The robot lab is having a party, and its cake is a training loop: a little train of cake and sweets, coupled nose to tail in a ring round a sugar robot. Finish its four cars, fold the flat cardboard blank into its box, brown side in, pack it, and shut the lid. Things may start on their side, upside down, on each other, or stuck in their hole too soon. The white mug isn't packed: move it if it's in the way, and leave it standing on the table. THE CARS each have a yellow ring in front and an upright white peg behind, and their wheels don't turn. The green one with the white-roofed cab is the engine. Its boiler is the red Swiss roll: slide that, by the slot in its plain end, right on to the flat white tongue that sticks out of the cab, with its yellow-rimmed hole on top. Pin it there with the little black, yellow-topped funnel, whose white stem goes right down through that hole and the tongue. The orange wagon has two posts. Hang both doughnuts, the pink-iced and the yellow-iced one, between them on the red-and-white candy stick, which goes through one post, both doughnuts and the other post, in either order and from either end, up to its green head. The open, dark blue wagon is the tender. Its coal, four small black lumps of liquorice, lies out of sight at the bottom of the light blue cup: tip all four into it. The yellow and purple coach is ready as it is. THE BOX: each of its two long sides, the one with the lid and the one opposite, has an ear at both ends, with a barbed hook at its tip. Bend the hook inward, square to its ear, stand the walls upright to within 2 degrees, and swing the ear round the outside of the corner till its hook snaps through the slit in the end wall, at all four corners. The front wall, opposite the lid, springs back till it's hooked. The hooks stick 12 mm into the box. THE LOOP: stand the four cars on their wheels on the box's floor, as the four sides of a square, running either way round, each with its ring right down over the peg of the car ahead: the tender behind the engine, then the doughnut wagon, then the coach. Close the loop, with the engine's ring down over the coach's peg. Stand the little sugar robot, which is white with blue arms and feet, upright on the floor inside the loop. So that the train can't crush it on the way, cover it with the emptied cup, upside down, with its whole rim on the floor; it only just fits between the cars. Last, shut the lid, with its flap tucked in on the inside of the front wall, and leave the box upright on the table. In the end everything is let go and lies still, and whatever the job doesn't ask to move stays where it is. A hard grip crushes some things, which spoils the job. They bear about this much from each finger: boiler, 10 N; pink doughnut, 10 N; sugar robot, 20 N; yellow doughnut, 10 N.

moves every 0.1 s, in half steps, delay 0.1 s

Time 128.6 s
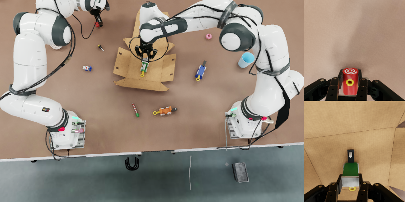C572 R486773402492594467597500476037e583654369 L403785483501600500545500411034e386664377

hold
L501496502
L501492502
L500486500
L500484500
L499486498
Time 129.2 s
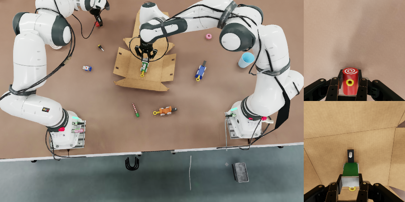C572 R486773402492594467597500476037e583654369 L403784483501600500545500411034e386664377

L498492497
L499496496
L499500496
L499500496
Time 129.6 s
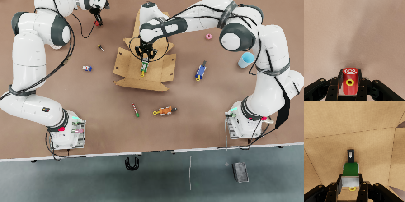C572 R486773402492594467597500476037e583654369 L403783483501600501545500411034e386663376

hold
hold
hold
hold
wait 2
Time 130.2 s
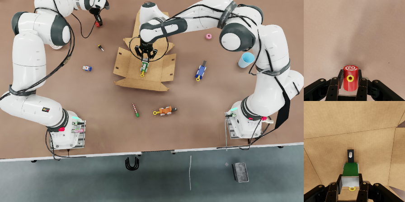C572 R486773402492594467597500476037e583654369 L403782483501600500545500411034e386663376

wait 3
L500488503
L500472503
L500458503
L500448503
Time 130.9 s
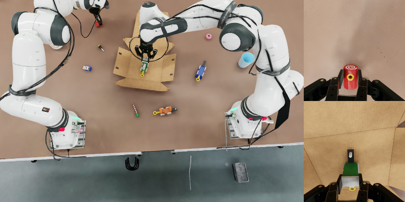C572 R486773402492594467597500476037e583654369 L403781483501600500545500411034e386662376

L498460501
L498478501
L499494498
L499504498
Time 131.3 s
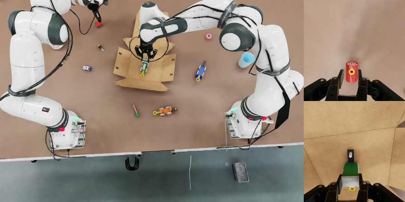C572 R486773402492594467597500476037e583654369 L403774483501600500545500411034e385659375

L499506498
L499506498
L499506498
L498504501
hold
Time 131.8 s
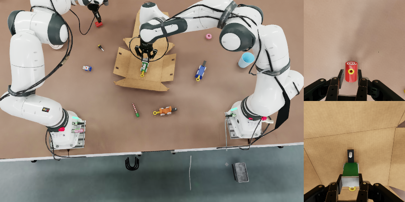C572 R486773402492594467597500476037e583654369 L403775483501600500545499411034e385659375

hold
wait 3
L500502503500500500514
L500502503500500500514
L500502503500500500513
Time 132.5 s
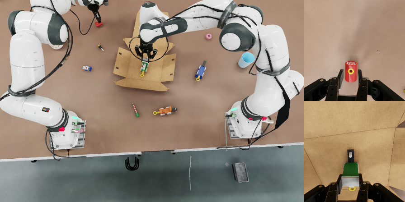C572 R486773402492594467597500476037e583654369 L403775483501600500545499411042e385659375

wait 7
L500512503
L500524503
L498534501
L498538501
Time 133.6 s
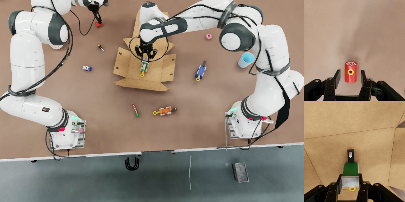C572 R486773402492594467597500476037e583654369 L403776483500600499545499411048e385660375

L500528500
L501522502
L502516503
L502512503
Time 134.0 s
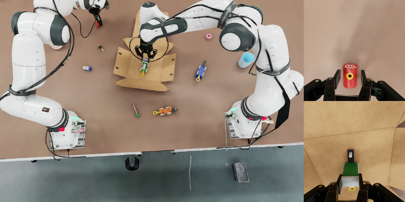C572 R486773402492594467597500476037e583654369 L403782482500600499545499411048e386662376

L502514503
L502516503
L502516503
L502512503
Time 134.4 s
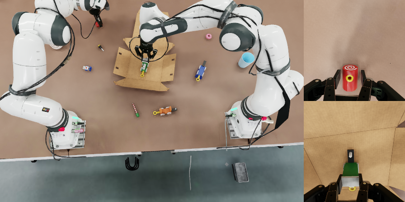C572 R486773402492594467597500476037e583654369 L403784482500600499545500411048e386663377

L502506503
L502502503
L502498503
hold
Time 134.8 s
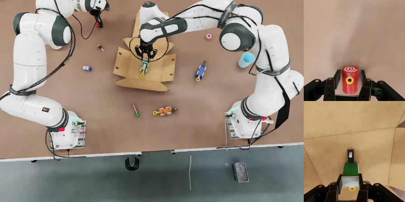C572 R486773402492594467597500476037e583654369 L403785483500600500545500411048e386664377

hold
hold
hold
hold
hold
